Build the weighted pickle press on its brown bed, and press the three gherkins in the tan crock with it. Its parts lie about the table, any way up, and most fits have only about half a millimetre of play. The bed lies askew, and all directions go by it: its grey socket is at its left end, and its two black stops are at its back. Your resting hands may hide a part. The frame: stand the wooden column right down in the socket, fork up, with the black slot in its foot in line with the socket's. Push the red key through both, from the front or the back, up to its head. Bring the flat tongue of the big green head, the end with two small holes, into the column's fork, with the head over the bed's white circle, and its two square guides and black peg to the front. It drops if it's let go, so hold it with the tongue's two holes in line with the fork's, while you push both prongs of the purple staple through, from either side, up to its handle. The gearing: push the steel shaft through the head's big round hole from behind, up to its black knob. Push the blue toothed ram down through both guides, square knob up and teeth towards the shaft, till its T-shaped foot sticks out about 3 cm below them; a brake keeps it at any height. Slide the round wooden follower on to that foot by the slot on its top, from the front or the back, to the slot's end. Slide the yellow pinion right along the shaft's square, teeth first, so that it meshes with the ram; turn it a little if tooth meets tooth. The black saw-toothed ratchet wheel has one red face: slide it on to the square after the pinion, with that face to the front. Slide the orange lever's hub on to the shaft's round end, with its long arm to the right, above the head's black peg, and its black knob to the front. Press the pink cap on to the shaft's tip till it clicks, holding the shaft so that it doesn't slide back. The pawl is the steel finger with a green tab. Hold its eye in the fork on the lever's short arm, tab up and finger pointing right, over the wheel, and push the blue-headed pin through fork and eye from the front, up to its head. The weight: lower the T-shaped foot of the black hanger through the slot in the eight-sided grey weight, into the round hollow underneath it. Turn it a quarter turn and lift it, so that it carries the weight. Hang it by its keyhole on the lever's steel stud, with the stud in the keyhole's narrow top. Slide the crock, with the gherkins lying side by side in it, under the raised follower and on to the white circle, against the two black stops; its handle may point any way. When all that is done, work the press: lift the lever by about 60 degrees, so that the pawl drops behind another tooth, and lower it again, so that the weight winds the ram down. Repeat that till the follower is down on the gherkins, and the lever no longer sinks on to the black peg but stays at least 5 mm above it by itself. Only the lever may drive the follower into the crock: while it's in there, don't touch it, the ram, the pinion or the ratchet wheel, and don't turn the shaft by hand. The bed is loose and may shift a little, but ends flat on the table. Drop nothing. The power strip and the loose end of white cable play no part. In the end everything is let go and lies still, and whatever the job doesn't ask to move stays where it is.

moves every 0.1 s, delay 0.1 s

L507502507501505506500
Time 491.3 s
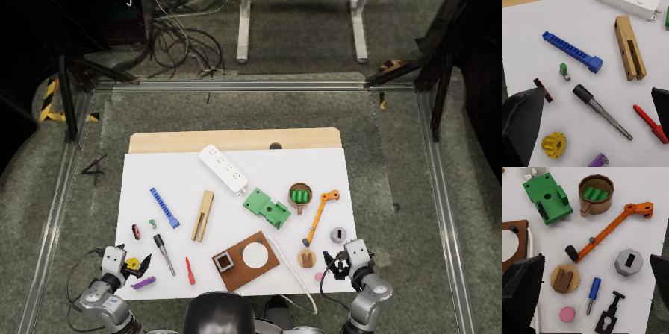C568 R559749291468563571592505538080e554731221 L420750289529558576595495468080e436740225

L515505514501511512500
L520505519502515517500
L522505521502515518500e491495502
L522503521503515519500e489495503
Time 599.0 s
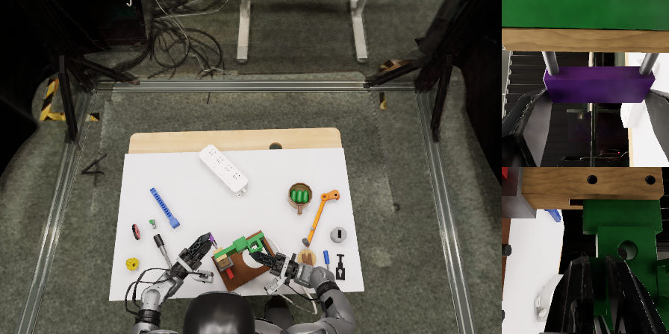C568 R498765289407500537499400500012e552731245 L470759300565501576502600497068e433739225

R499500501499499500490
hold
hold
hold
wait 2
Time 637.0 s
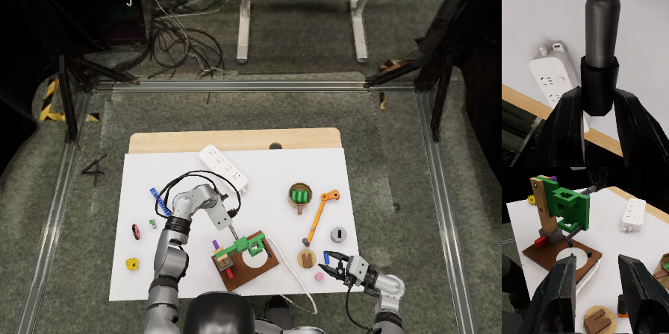C568 R547745282413524543544500590031e569712227 L473762327511597522414520453022e451713276

L506491505502500497490
L506492504502500497490
L506492504502501497490
L506491505503501497490
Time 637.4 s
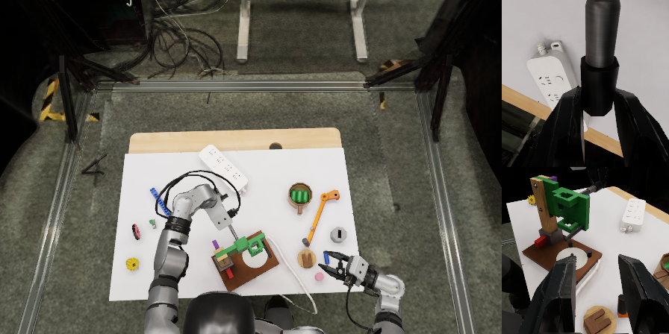C568 R547745282413524543544500590031e569712227 L473762327511597521414520452022e451713276

L506491505502500498490
L506491505502500498490
L506491505502500498490
L506490505503501498490
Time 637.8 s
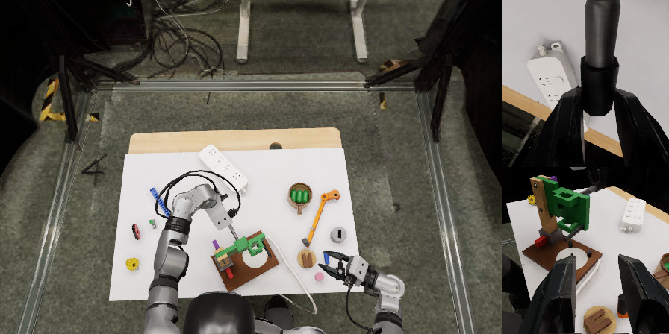C568 R547745282413524543544500590031e569712227 L473762327511597521415520452022e451714276

L508491503504501498490
L510491502504501498490
L511490500505501498490
L511489501505501498490
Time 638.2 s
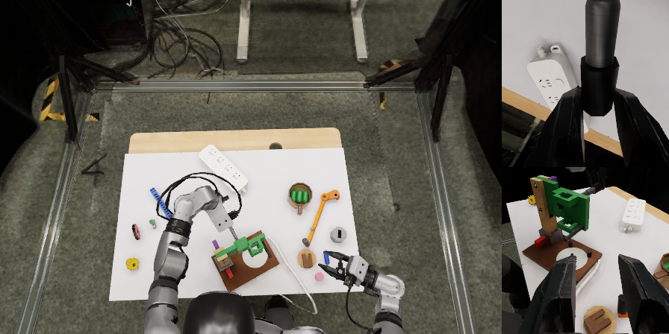C568 R547745282413524543544500590031e569712227 L474763326509597522414519453022e451716275

L512489499504501498490
L512490498503501497490
L513491497502501496490
L515492495502502496490
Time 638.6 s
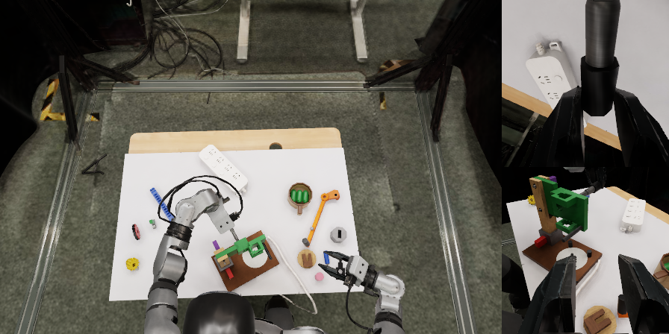C568 R547745282413524543544500590031e569712227 L473762325507596525414519452022e450718274

L516493493501503496490
L517494493501503495490
L518495491500504495490
L518495491500503495490
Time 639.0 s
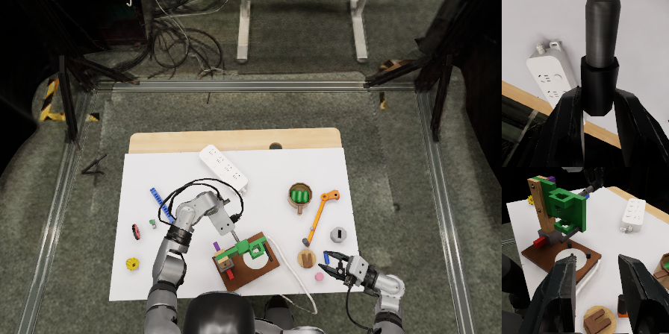C568 R547745282413524543544500590031e569712227 L474761324506596527415519451022e449721272

L518495491500504496490
L519495490500504496490
L518496490500504496490
L518496490500504495490e497501499
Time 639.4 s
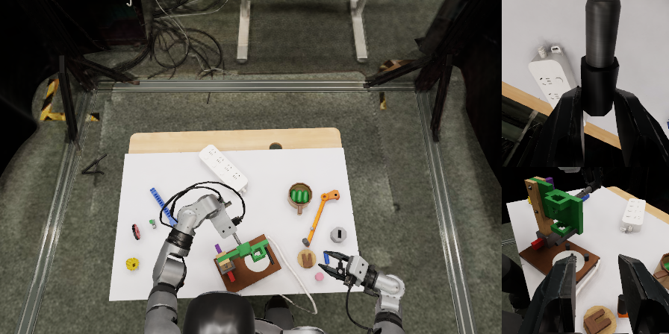C568 R547745282413524543544500590031e569712227 L475761322506596527415519451022e448722271

L518496490499504495490e497500500
L519497489499504496490
L519497489499504496490
L518497489499504496490
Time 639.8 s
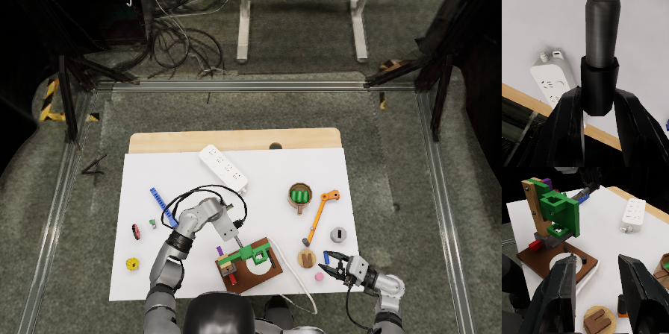C568 R547745282413524543544500590031e569712227 L477761320507596527415520451022e447723270

L517497489499504496490
L517496489499504496490
L518496489500504496490e497499500
L518496489500504496490e496498501
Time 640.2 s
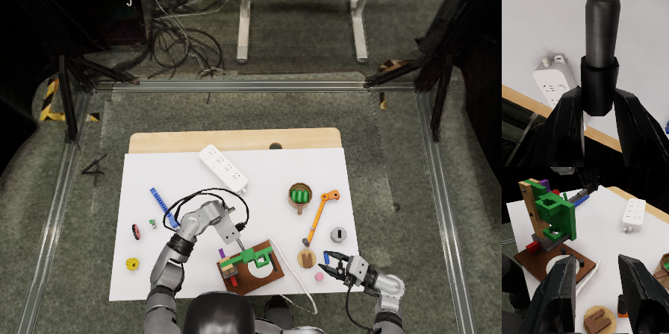C568 R547745282413524543544500590031e569712227 L478761318507596527415520451022e447724269

L518498488499504496490
L517498488498504496490
L517498487498504496490
L516497488499504496490
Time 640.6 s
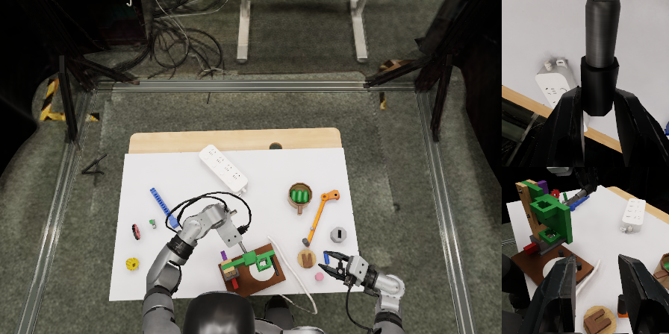C568 R547745282413524543544500590031e569712227 L479761316507596528415521451022e445724269

L517497488499504496490e498498501
L517497488499504497490e497496502
L516498487499504497490
L515498489498504496490
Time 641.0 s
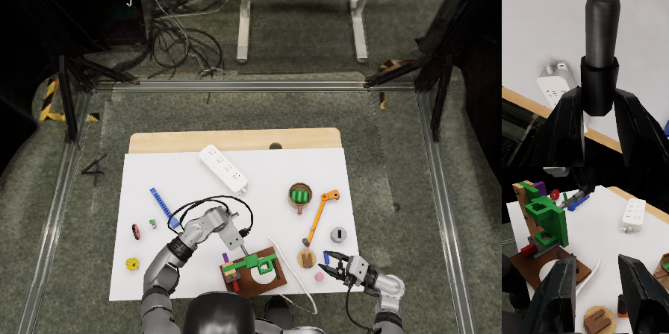C568 R547745282413524543544500590031e569712227 L481761314507596528415521451022e444724269

L514498491498504496490
L512498494498503497490
L511498495499503497490
L511498495499503497490
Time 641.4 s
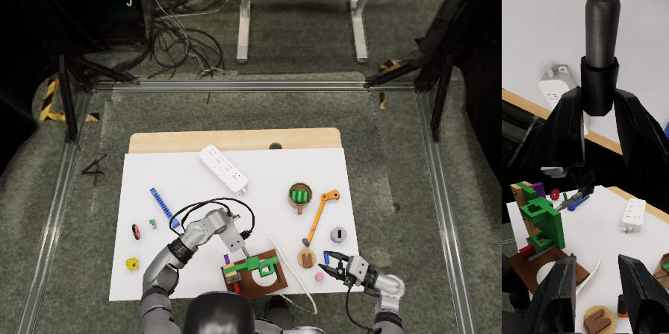C568 R547745282413524543544500590031e569712227 L481761313508596528415521451022e443724269

L512497495499504496490
L511497495499504497490
L511497495499504497490
L513497495499506496490
L515497496499509496490
L515497496499511496490
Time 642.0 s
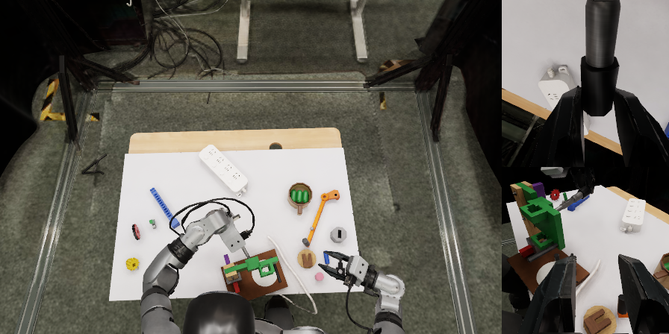C568 R547745282413524543544500590031e569712227 L482761313509596528414522454022e444723269

L514497497498512496490
L514497497498512497490e499488508
L513497497498512497490e499487508
L513498495498511497490
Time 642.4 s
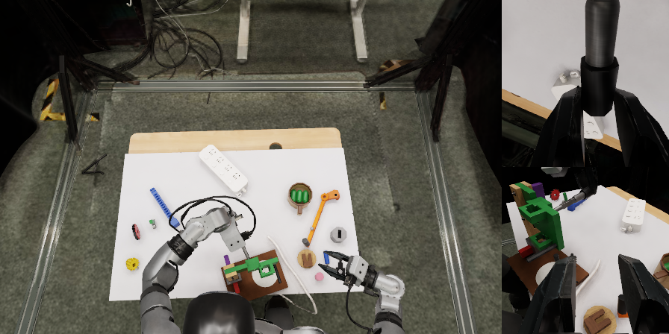C568 R547745282413524543544500590031e569712227 L484760314513595527410523463022e444721271

L512498496498511497490
L512498493498509497490
L512498490498506497490
L512497488499504497490
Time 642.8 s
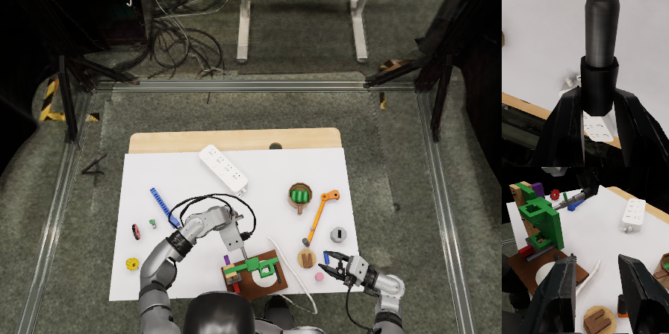C568 R547745282413524543544500590031e569712227 L485760314515596525408523468022e443719272

L513497487499504497490e498498501
L514497487499504497490e498497501
L515497488498503497490
L515497487498503496490
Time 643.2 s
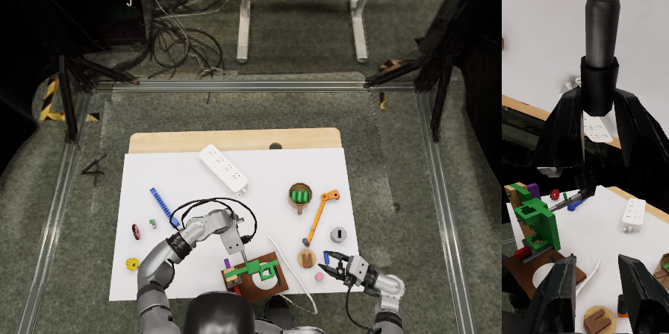C568 R547745282413524543544500590031e569712227 L485761312513596526408521468022e442719271

L516497486498504496490
L517497486498504495490
L516497487499503496490
L516496487499503496490e500497502
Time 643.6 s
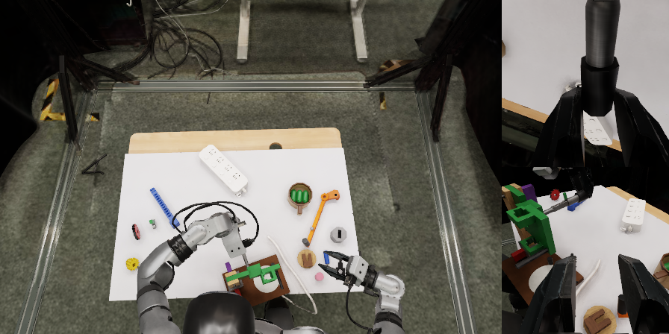C568 R547745282413524543544500590031e569712227 L486761309514596525408521468022e442719271

L516496488499503496490e500496503
L516497487498504496490
L516497486498503496490
L516496486499503496490
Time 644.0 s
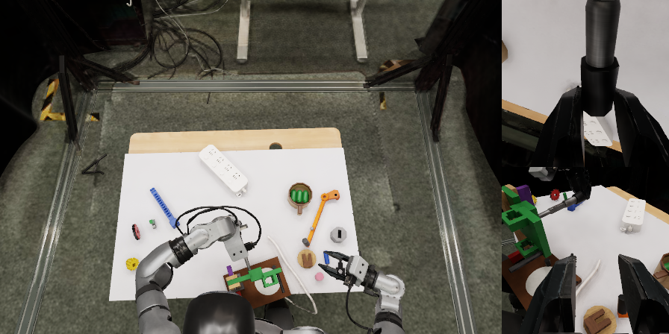C568 R547745282413524543544500590031e569712227 L488761307514596525407521469022e441719271

L515497486499503496490
L515496488499503496490e502497502
L514496490499503496490e501495503
L512496492499502497490
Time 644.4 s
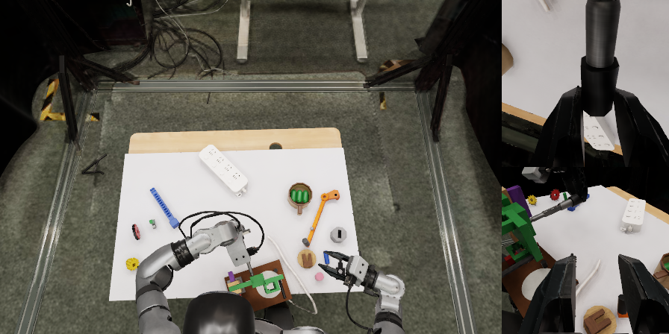C568 R547745282413524543544500590031e569712227 L490761304514596525407522470022e441719271

L513496491499502496490
L513495491499502496490
L513495490500502496490
L513495490500502496490e502495503
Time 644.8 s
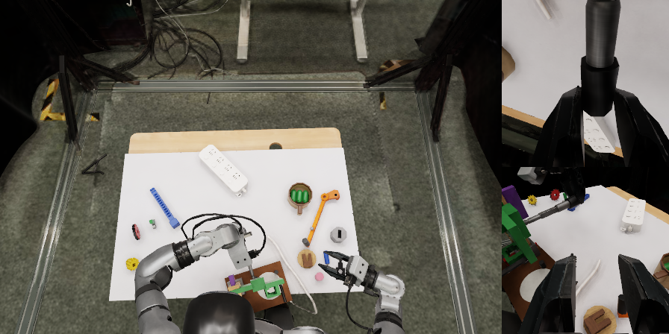C568 R547745282413524543544500590031e569712227 L491761302515596523407522470022e441718271

L513495491500502497490e502494504
L512495492500501497490
L509496495499500497490
L508495497500501497490
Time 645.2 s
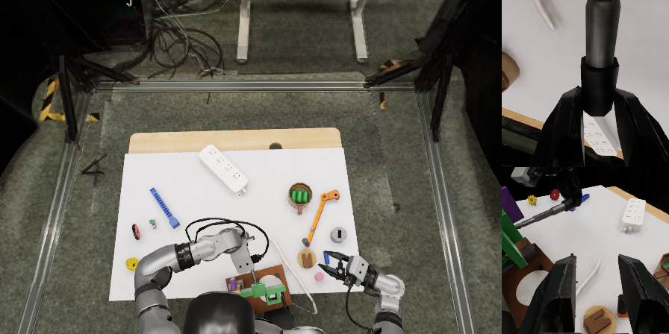C568 R547745282413524543544500590031e569712227 L493761299515596524407522471022e441718272

L507495499500501497490
L507495499500501497490
L507495500500501497490
L507495500500501497490
L507495500500500497490
L507494500500500497490
L506494500
L506495500
L507495500500501497490
L506495500
L506495500500500497490
L506495501500500497490
L506495501
L506495500
L506495501500500497490
L506495501
L506495500500501497490
L506494501500501497490
L506495501
L506495501
L506494501
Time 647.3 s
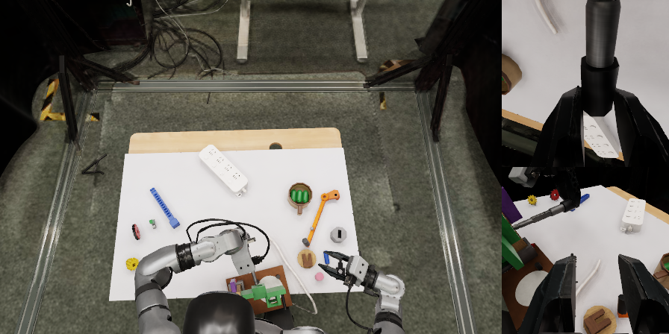C568 R547745282413524543544500590031e569712227 L493761299516596523407522471022e441718272

L506494501
L506494501
L505495503
L505495505
L505495507
L505495507
L506495507
